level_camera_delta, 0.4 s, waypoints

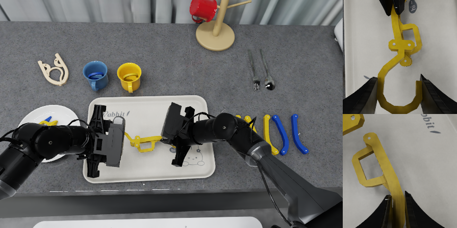R 23 679 272, -63 75 19, 24 -4 97, 12. L -105 619 240, 46 81 36, -7 43 -90, 46. Camera 745, 5 89 46, 100 -6 0

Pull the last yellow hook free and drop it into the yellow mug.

R495501490493498503488 L504498559527519527456
